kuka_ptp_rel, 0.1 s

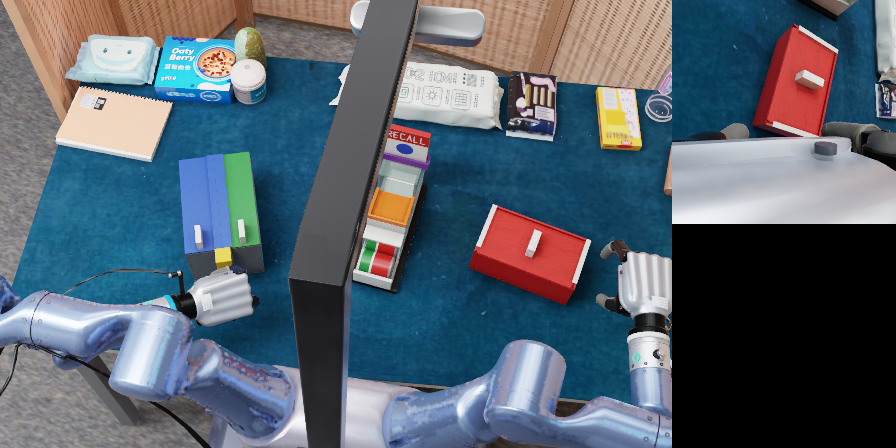R joints -15 -58 24 -106 -101 73 5, 307 -399 223, 40 48 -78, 89 1 46, 57, tips -23 68 136, -29 143 136, -29 83 76, -47 87 73, -63 88 64. L joints -8 -63 -5 -103 137 55 49, 232 228 97, 27 8 -96, 29 -96 0, 18, tips 32 89 131, 37 127 130, 36 85 76, 53 87 71, 71 91 66. Camera -339 -48 1463, 48 7 -87, 15 -99 0

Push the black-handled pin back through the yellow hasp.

R: GRIP(63.7)
L: PTP_REL {A1 -0.45, A2 -0.12, A3 -0.20, A4 0.51, A5 -0.10, A6 0.09, A7 -0.63}
L: GRIP(0.0)
